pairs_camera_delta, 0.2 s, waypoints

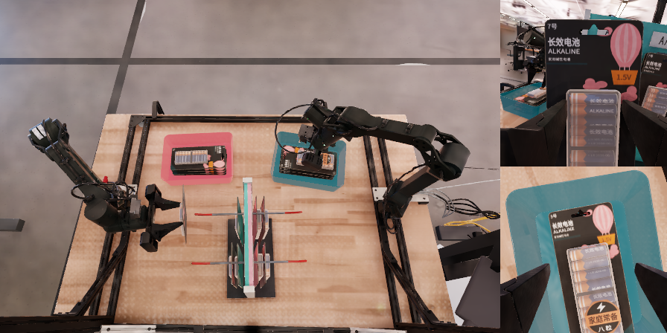R 196 -52 1029, -30 30 90, 33 -86 40, 79. L -193 127 816, 99 -14 -2, 10 82 -56, 50. Camera 1026, -1 -42 -91

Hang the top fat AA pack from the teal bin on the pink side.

R: position x=+2 y=+1 z=+2 rotation rx=-0.1 ry=+0.4 rz=-2.6 grip=+1 | L: position x=+0 y=+7 z=-3 rotation rx=+2.8 ry=-0.1 rz=+2.1 grip=-41
